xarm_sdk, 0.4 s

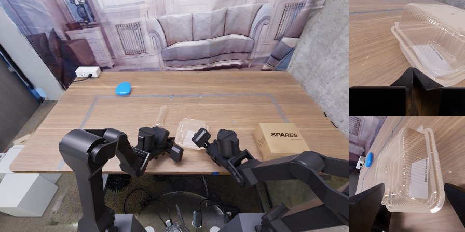R 321 -78 65, 79 39 -47, -15 -62 -77, 79. L 355 36 30, 67 -63 -39, -64 -76 12, 0. Camera -64 31 633, 68 0 -73, -1 -100 -1
right.set_servo_cartesian([321.2, -78.0, 64.8, -121.3, -26.1, -48.9])
right.set_gripper_position(784)
left.set_servo_cartesian([354.8, 35.6, 30.0, 162.7, -65.6, -24.3])
left.set_gripper_position(0)

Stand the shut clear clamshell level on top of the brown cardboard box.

right.set_servo_cartesian([320.9, -78.0, 65.1, -121.2, -26.0, -48.9])
right.set_gripper_position(697)
left.set_servo_cartesian([354.7, 35.1, 29.8, 162.6, -65.6, -24.3])
